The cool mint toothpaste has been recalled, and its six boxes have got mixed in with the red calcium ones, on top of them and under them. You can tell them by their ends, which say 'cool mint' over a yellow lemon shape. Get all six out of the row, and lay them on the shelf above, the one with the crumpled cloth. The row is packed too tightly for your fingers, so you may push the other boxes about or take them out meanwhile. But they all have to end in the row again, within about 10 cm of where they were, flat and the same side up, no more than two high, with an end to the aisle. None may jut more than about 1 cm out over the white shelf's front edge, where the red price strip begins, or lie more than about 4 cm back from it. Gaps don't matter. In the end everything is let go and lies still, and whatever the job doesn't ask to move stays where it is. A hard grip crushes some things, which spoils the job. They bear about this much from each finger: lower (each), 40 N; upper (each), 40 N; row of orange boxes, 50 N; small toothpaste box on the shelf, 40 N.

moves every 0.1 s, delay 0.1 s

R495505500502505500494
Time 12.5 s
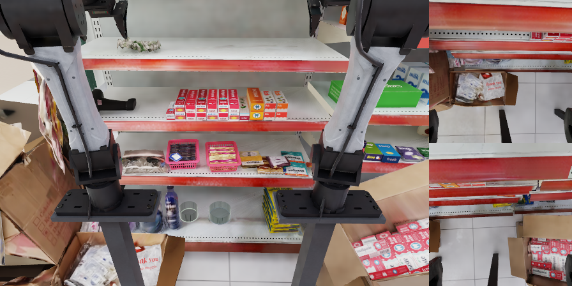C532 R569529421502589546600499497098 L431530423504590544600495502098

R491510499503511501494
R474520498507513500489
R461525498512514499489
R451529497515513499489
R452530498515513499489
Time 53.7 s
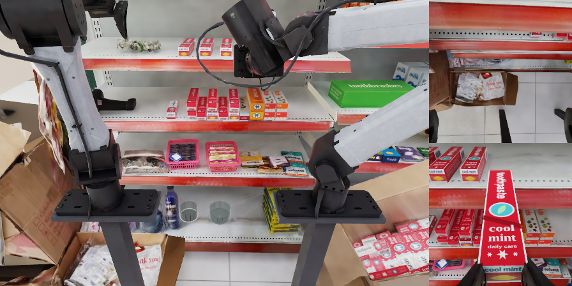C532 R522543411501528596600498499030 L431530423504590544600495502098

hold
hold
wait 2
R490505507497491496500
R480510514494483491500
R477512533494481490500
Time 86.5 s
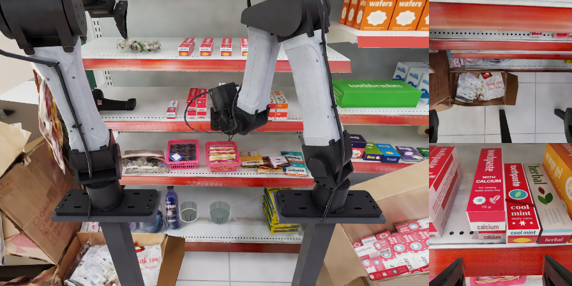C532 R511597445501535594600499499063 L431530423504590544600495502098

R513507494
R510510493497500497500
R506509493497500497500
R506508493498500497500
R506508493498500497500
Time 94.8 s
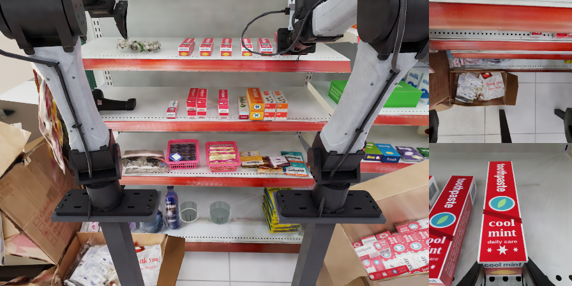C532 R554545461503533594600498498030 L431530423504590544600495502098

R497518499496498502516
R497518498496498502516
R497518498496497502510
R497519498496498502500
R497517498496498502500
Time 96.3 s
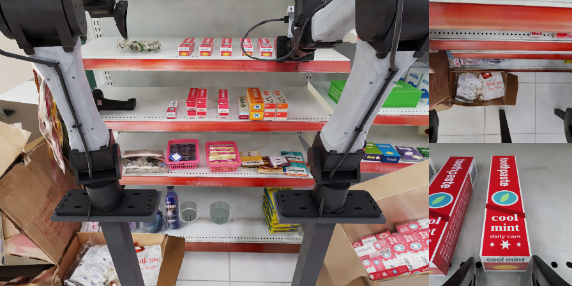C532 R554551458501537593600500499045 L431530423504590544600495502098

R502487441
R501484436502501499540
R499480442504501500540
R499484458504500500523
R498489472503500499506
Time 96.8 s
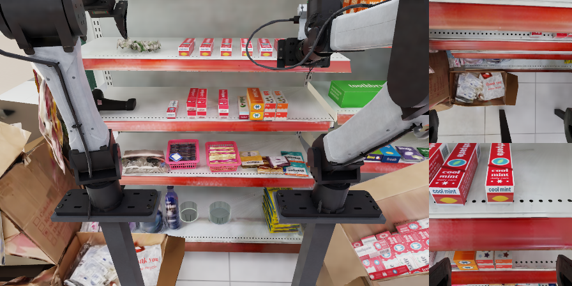C532 R554547436500538593600500500086 L431530423504590544600495502098

R499495486
R499498493
R501499496
R501499497
R501499497
R501498497
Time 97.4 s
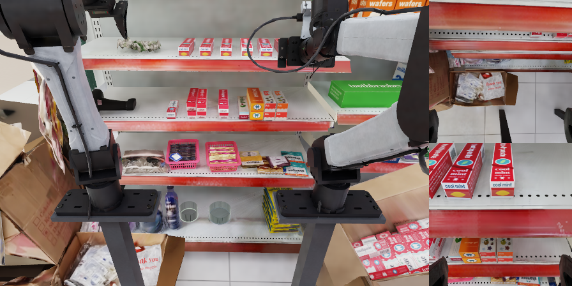C532 R554546431499536593600500501090 L431530423504590544600495502098

R501498498
R501498499
hold
hold
hold
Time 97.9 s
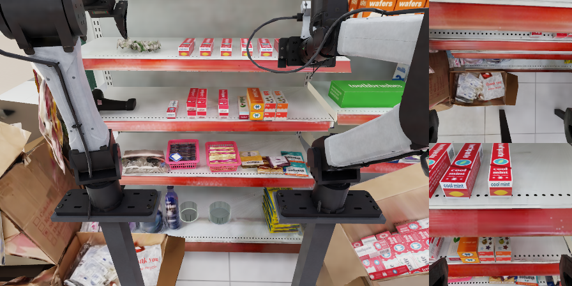C532 R554545431501536593600499499090 L431530423504590544600495502098

hold
hold
hold
hold
hold
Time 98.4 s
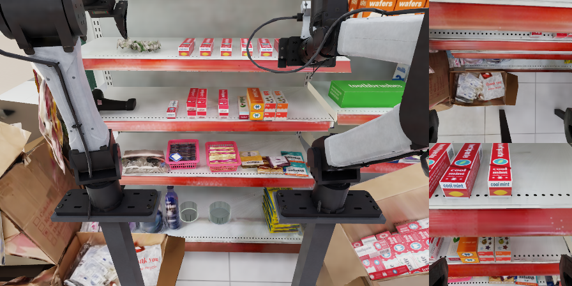C532 R554545431501536593600499499090 L431530423504590544600495502098

hold
hold
hold
hold
hold
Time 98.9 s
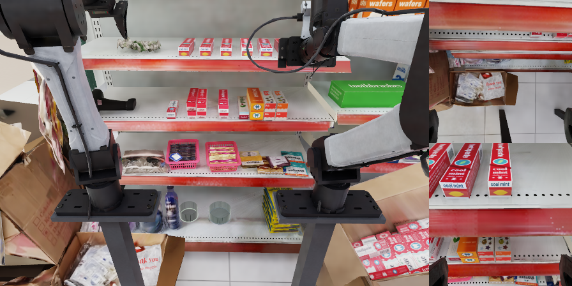C532 R554545431501536593600499499090 L431530423504590544600495502098

done
